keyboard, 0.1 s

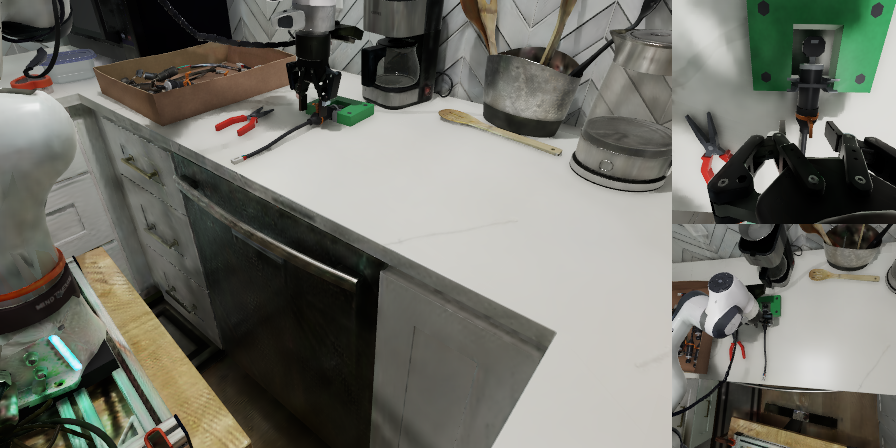R -59 351 946, -5 100 -3, 78 2 -63, 50. Camera 392, -1 58 81, 100 2 0

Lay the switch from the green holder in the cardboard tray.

-
